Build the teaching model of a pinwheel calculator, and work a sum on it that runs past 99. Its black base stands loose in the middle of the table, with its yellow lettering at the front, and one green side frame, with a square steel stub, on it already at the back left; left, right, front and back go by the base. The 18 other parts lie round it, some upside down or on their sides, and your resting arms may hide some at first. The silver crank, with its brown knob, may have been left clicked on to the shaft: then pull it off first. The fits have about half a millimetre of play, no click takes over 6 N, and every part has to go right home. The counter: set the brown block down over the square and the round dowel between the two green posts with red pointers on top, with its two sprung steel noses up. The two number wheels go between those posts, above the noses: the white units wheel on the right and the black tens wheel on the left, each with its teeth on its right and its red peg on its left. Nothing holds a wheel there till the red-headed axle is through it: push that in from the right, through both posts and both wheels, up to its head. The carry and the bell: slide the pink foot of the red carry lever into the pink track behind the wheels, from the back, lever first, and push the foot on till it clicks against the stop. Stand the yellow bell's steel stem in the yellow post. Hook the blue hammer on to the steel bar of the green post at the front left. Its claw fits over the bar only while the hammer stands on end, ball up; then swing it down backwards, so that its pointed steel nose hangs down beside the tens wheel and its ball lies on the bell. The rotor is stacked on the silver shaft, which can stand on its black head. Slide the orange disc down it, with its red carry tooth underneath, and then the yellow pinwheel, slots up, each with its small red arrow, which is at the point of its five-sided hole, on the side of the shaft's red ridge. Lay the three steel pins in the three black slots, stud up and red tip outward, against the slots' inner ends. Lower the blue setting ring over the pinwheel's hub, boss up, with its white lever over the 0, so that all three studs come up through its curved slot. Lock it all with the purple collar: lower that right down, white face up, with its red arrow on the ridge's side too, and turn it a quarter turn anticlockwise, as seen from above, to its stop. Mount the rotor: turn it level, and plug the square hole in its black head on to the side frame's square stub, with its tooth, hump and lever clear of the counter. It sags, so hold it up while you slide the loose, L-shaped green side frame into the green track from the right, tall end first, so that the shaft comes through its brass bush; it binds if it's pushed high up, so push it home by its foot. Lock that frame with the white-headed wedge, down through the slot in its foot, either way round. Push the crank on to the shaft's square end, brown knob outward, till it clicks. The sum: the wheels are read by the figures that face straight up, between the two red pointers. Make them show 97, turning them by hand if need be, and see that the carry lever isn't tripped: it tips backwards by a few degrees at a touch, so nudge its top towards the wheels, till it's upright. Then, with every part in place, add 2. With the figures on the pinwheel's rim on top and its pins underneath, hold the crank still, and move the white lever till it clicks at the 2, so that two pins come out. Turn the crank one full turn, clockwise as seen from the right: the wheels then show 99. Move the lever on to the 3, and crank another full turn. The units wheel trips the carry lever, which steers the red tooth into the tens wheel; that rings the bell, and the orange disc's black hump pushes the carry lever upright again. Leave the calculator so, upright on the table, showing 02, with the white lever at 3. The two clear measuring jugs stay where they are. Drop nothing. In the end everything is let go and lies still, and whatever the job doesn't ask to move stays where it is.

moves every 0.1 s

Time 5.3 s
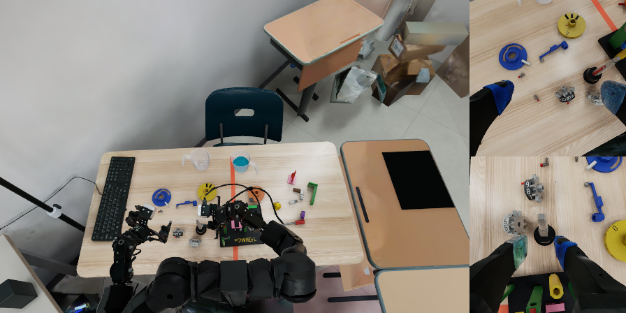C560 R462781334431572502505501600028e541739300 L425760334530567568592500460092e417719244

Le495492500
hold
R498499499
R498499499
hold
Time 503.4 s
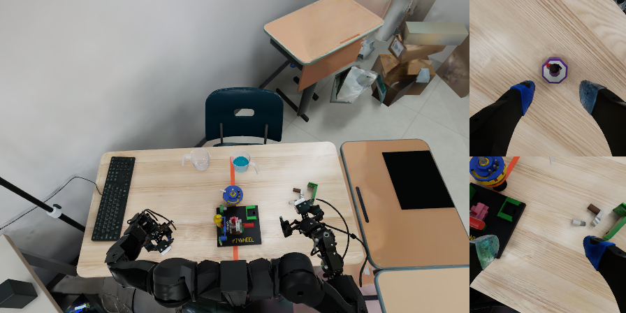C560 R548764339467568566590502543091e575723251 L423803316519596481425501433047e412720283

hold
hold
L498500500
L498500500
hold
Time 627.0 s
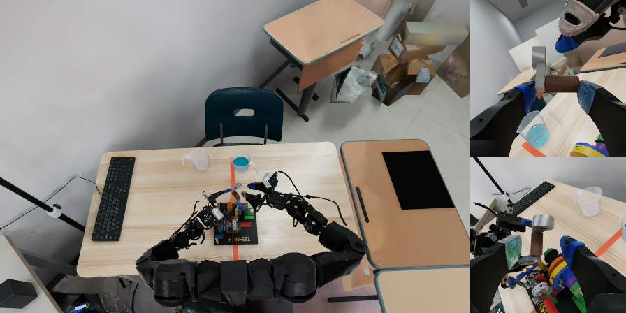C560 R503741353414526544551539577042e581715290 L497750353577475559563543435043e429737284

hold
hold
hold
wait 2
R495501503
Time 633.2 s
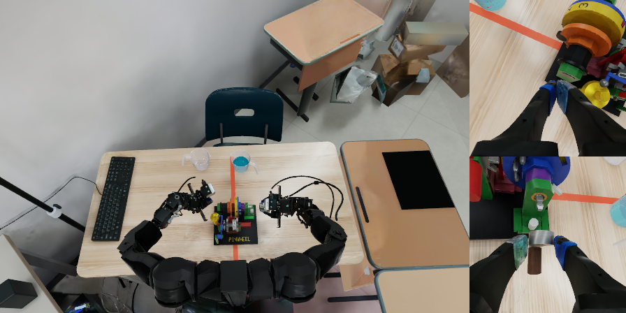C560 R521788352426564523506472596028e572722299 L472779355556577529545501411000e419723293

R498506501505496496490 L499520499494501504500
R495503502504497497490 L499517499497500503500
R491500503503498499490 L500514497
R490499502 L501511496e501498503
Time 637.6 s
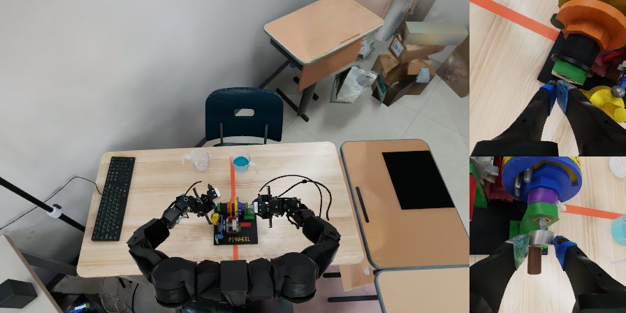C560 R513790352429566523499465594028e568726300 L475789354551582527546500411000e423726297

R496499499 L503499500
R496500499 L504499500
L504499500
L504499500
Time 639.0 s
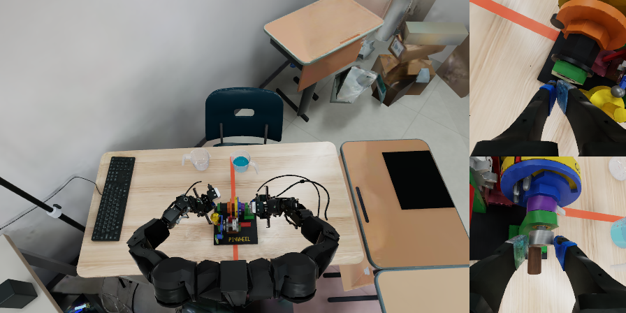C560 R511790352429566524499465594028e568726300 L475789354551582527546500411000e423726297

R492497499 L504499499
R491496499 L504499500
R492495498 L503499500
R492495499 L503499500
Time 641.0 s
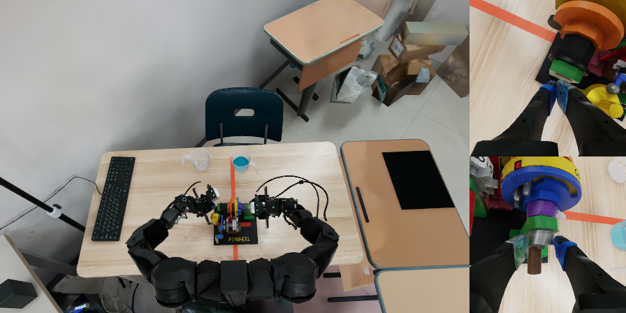C560 R509790352428565524499465594028e567727299 L475788353554580525544499410000e423725296

R506503502 L490500501
R505503501 L491501501
R505503501 L491502501
R505503501 L491501501
R505502501 L492501501
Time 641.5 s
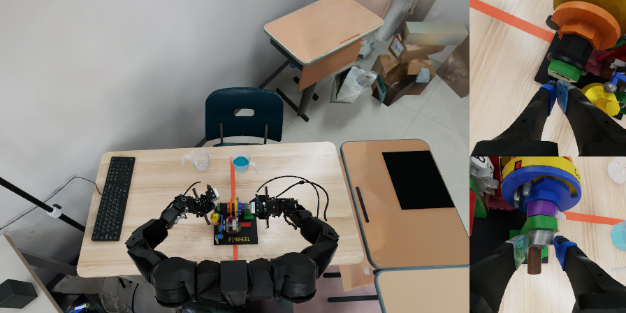C560 R509790352427564524500465594028e567727300 L475788353554580525544498410000e422725296

R505502501 L492502502
R505502501 L493502502
R504502500 L494501501
R503502500 L496501501
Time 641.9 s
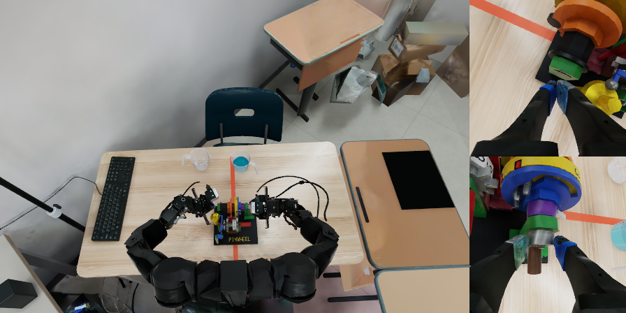C560 R509790352427564524500465594028e567727300 L474788353554580525544498410000e422725296

R502502500 L497501501
hold
hold
hold
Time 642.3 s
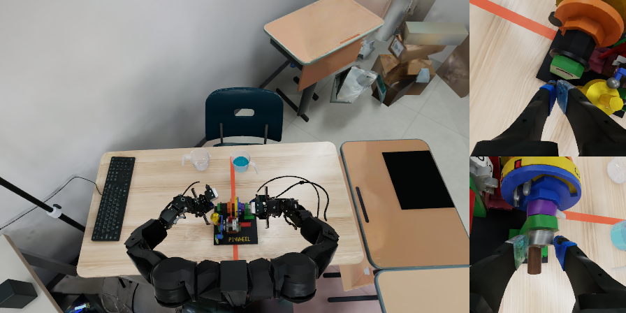C560 R510790352427564524500465594028e567727300 L474788353554580525545499410000e422725296

R500500500500500499514
R499499500500500499513
R498499500500499500509
R497497500
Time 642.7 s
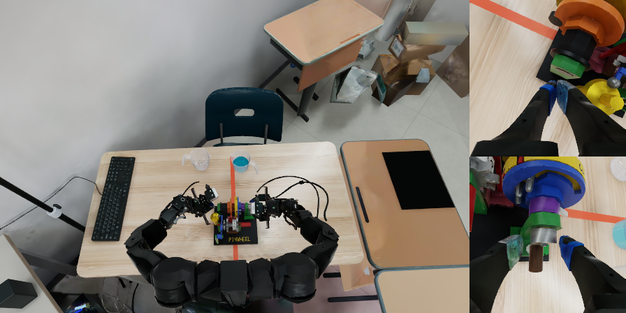C560 R510791352428566523499465594039e567727300 L474788353554580525545498411000e422725296

R498498500
R498497501
R498497501
R499497501
R499498501
R499499501
hold
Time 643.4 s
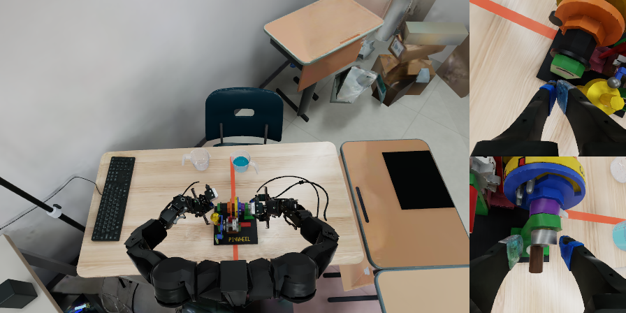C560 R510791352428565523498465594039e568726299 L474788353554580525545499411000e422725296

hold
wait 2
R509492497 L495488501
R517484495 L491476502
R522488495504501501500 L495472506499493501500
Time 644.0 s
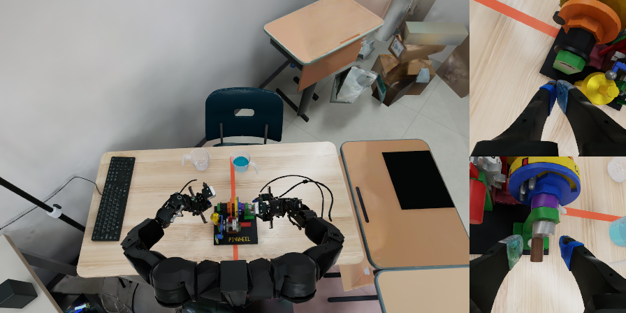C560 R514787351428565524499464593039e571724298 L470783354552581526547498412000e420723295

R520495496509500503500 L504475507496487503500
R517510496514499505493 L516481506494485504540
R516522497516499505493 L522483508494485504540
R515528497515500503495 L528486507494485503535
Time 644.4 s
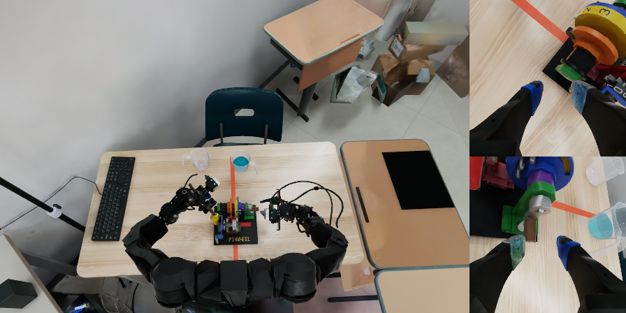C560 R521789352423553536501444583033e572725294 L474777357539587529567495426036e423722299

R510526498515500504500 L528489508494484504516
R506516499509500502500 L531492507494484504505
R505509498 L533494507494485504500
L531498506493485504500
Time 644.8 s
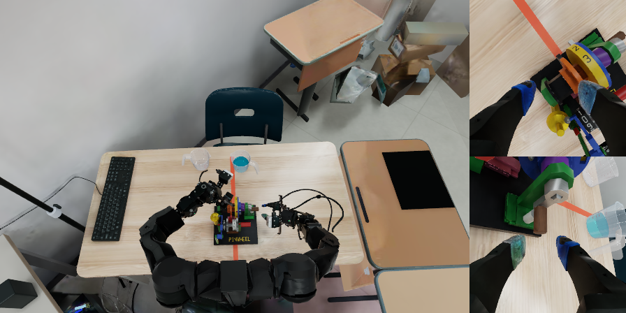C560 R523795351422547541502437577033e568730294 L486774360527592529583494444045e433724307

L527500505494485504500
L518500503496490503500
L514500503496492503500
L512501503496490504500
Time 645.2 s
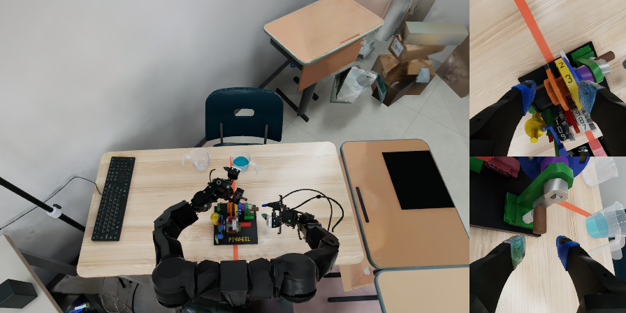C560 R523795351422547541502436577033e568730294 L493774362518595527591495459045e443724312

L513501503496491503500
L512501501497494502500
L505501501498496502500
Re498504497 L504500500498496502500
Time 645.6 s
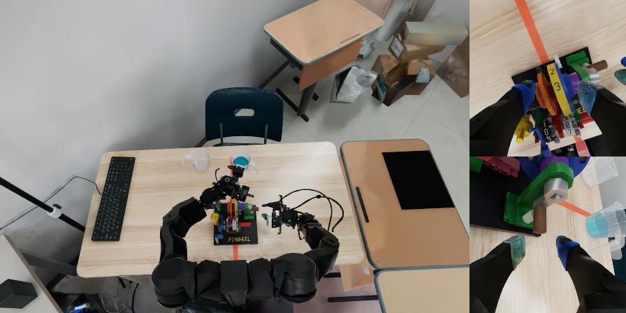C560 R523795351422547541502436577033e568730294 L497774362513596525594496466045e449723314

Re498504497 L505500500497494502500
L507500501497493502500
R498501498 L508500501497492503500
R499501499 L506500501497493503500
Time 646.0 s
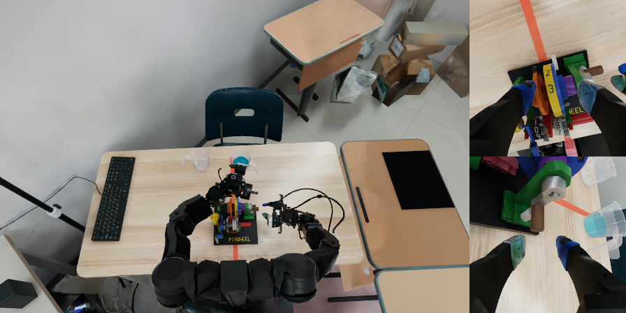C560 R523794351422547541502435576033e568730294 L499774363508597522597498477045e455722316

L504499500498497501500
hold
hold
hold
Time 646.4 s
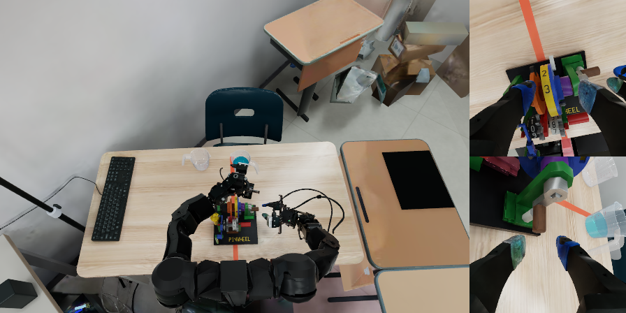C560 R523795351422547541502436577033e567731294 L500773363507597521598498478045e457721316

R496503501
R492505503
R490505505
R493504505500500501500
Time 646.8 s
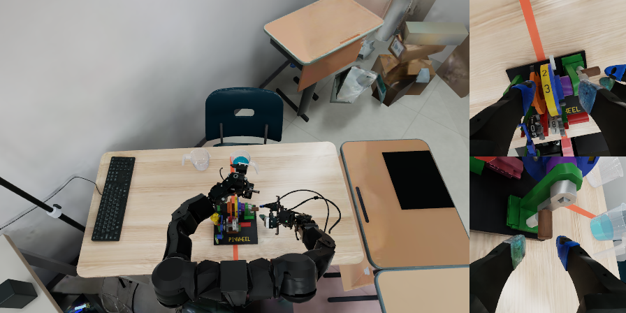C560 R520797351422547540502437578033e565732294 L500773363507598521598498478045e457721316

R496503505
R496502506
R495502505
R494502505
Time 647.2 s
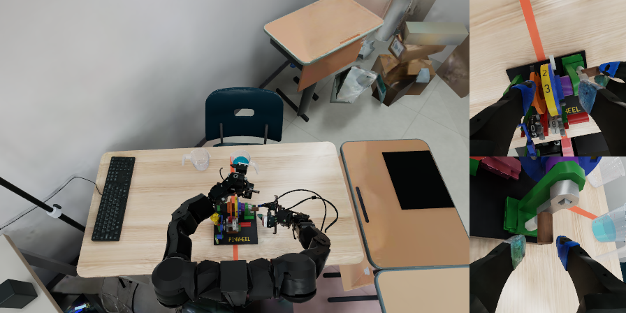C560 R518799352421547540503438578033e562733296 L500773363507598521598498478045e457721316

R496501504
R499499504
R501499503
R500499502501499499474
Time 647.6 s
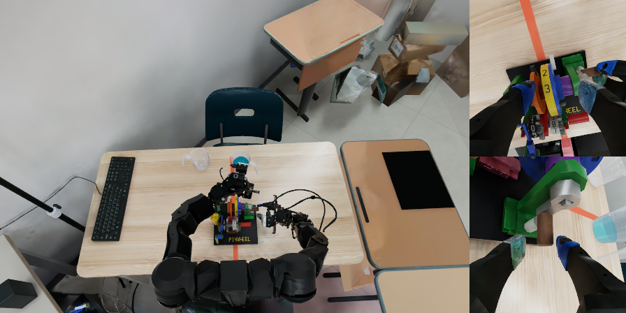C560 R518799353421547541503438578026e560734297 L500773363507598521598498478045e457721316

R499498502501499500474
R499498502501499500487
R499499501500500500490
R500499501500500500490
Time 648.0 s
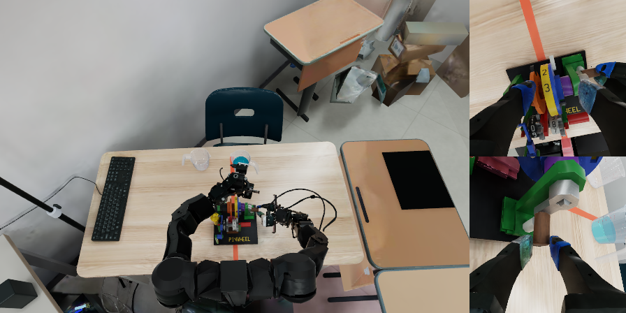C560 R518799353421547540503437578018e560734297 L500773363507598521598498478045e457721316

R500499500500500500490
hold
hold
hold
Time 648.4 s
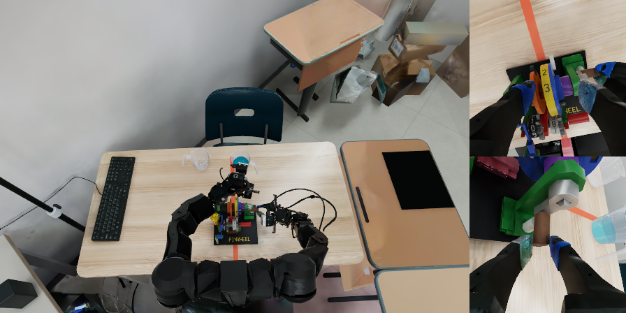C560 R517799353421547540502437578018e560734297 L500773363507598521598498478045e457721316

hold
R499499505
R500499510
R500496514
R500494514
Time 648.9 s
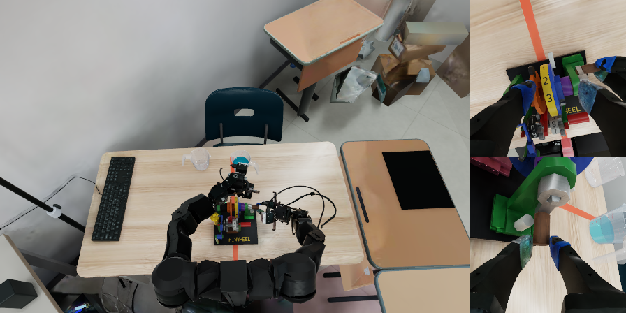C560 R518798356421547540502437578017e558733300 L500773363507598521598498478045e457721316

R500492512
R499490510
R500488509
R499486508
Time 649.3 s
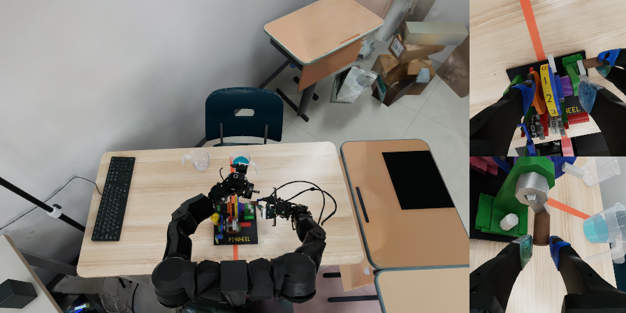C560 R518795360422548540501438578017e559732301 L500773363507598521598498478045e457721316

R498484505
R498484502
R496489500
R497495500
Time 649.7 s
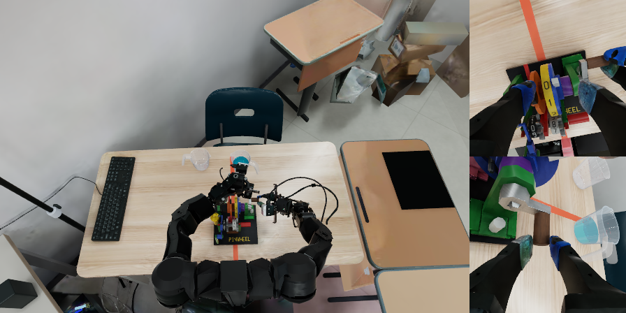C560 R518790361422547540501437577017e563730300 L500773363507598521598498478045e457721316

hold
hold
hold
L500502500507500499474
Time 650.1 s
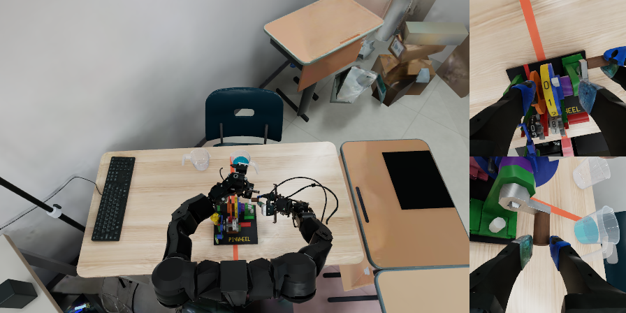C560 R518790361422548540501437577017e563730300 L500773363507597523598498479040e456722316

L500504499514500498474
L500507496516501497485
L501507495515501496500
L501507496513501497500e492525477
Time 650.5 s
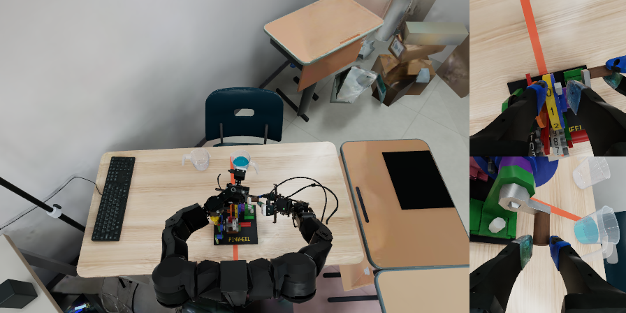C560 R518790361422548540501437578017e563730300 L499775364509591541598499479021e450727312

L501508496511500497500e497525476
L503507494504500496500
L501506496
L500504501
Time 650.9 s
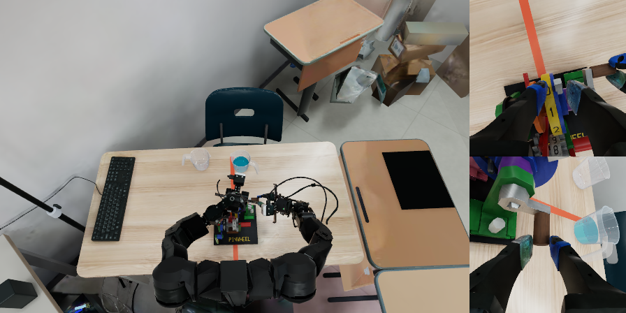C560 R518790361422548540501437577017e563730300 L499778362512586549598499479021e450734305

L500506502e507510490
L500506500e508511489
L502505497
L501502498
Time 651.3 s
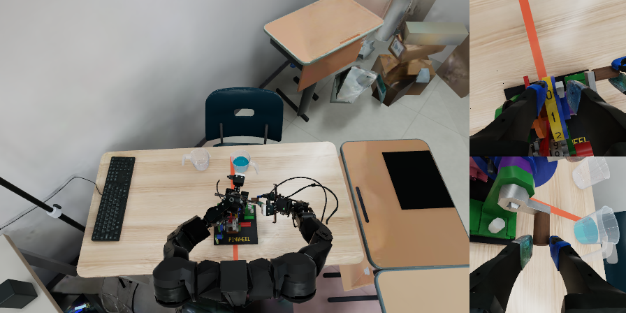C560 R518790361422547540501437577017e563730300 L499779363512586550598499479021e451736303

L501500500500500500487
L501500500500500500487
L500500500500500500493
hold
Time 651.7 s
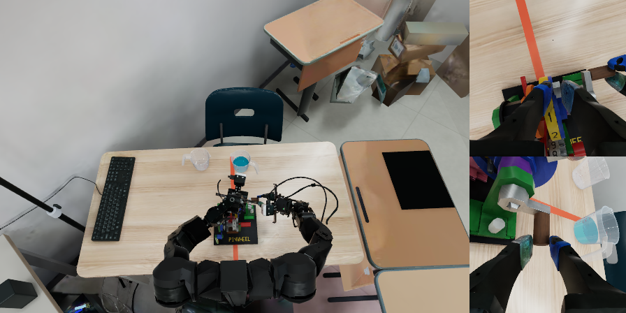C560 R518790361422547540502437577017e563730300 L500779362513586550598498478010e452736303

hold
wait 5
L500497496503500500500
L501494491505500499500
L500494487505500499500
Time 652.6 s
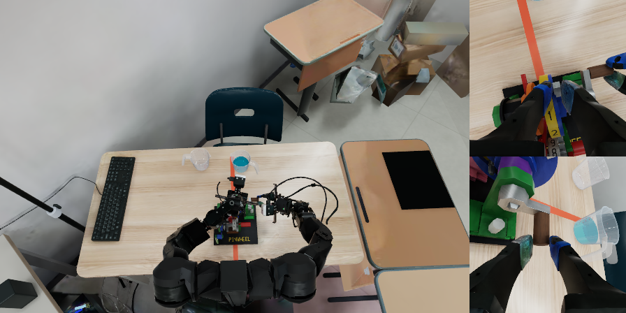C560 R518790361422547540502437577017e563730300 L500777361513583554598499479010e450738301

L500494485505500499500e498513480
L500496484505500499500e501515476
L501499482503499497500
L501501482503500498500
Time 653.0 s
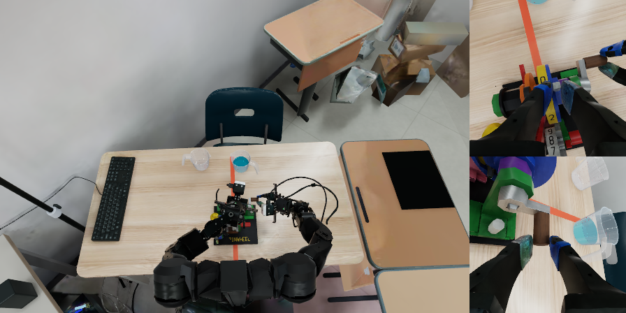C560 R517790361421547540502437577017e563730300 L500775356514578561598499479009e450742293

L501502482504500498500
L501504482504500499500e503512471
L501506482504500499500e506512468
L501506486
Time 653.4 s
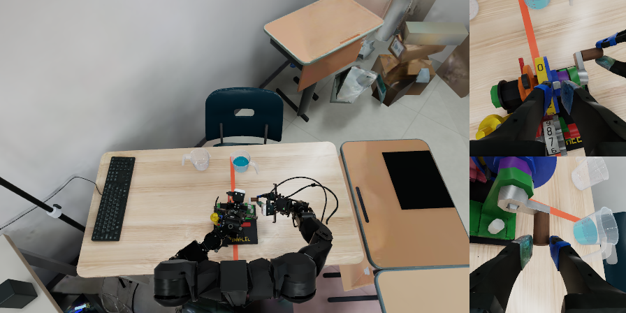C560 R517790361421547540502437577017e563730300 L500775351514572568598501479009e450746284

L501507486499500498500
L501508486499500498500
L501509486499500499500e509506474
L501508488e513506475
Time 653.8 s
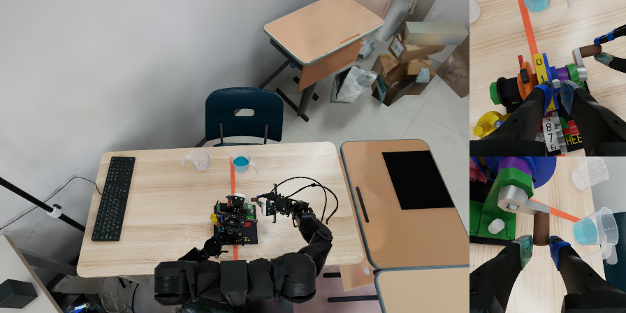C560 R517790361421547540502437577017e563730300 L500775350515569571597502478009e451747279

L502510487497499497500
L502511486498500498500
L501512485498500499500
L501512485498500499500e507502480
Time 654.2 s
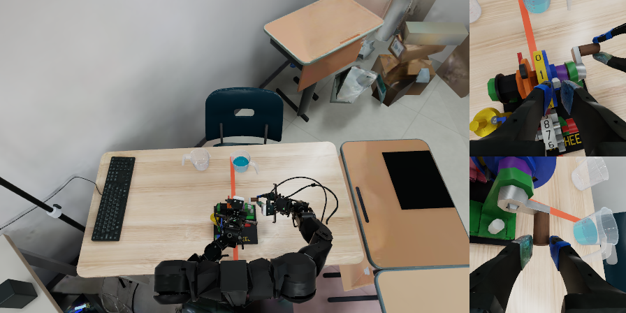C560 R517790361421547540502437577017e563730300 L500776348516565574598501479009e452748273

L502511487496500499500e507501483
L502510489494500498500
L502509491495500499500
L502508491495500499500
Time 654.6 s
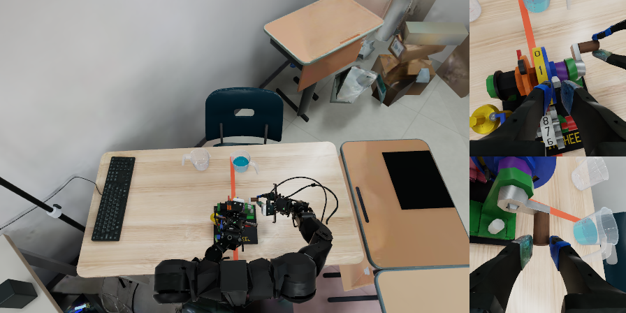C560 R517790361421547540502437577017e563730300 L500777347516565575598500479009e454748270

L502508492495501499500
L502508492495501499500
L501507493496500500500
L500507494497500500500
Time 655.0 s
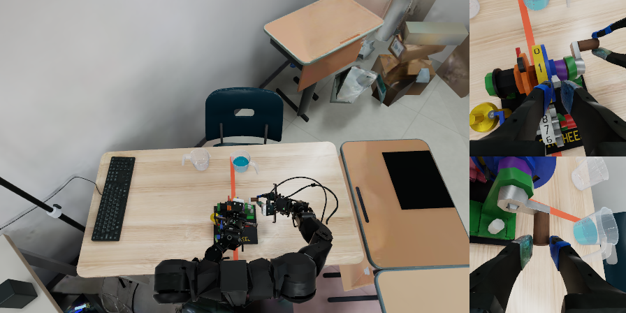C560 R517790361421547540502437577017e563730300 L500777346516566574598499479009e454748270

L501506495497501500500
L501505495
L501505496
L500505496
L500505496
L500506494
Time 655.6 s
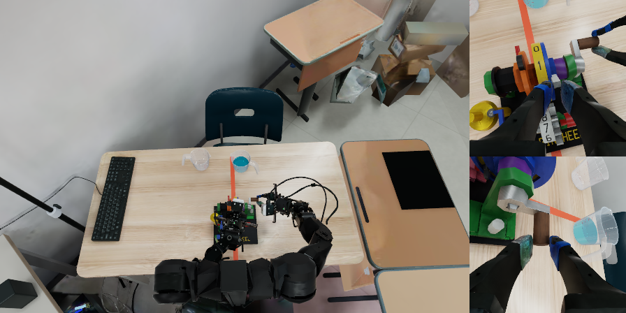C560 R517790361421547540502437577017e563730300 L500777346516566573598499480009e454748269

L500506492
L501507491
L501507491e505500489
L501505494e506500490
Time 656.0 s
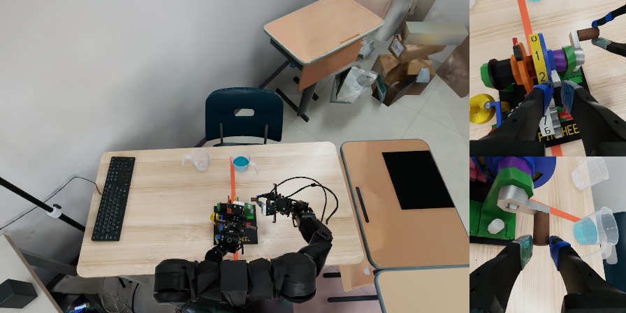C560 R517790361421547540502437577017e563730300 L500779343516567572598499479010e454748267

L501502497
hold
L501498502
L501498502
L501498502
L501498502
L500498502
L500499502
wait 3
